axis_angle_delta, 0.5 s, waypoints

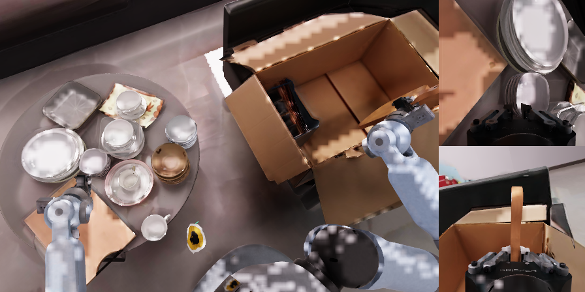R 53 -817 321, 0 -91 -41, -96 11 -25, 15. L 686 77 108, 54 -28 -79, 55 -60 59, 15. Camera 136 -23 1134, 28 -28 -92, -71 -70 0

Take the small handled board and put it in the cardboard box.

right position: -1.7 -2.8 -5.5; rotation: 0.12 -0.21 -0.97 13.1; gripper: 0.0
left position: 0.0 0.0 0.0; gripper: 1.4
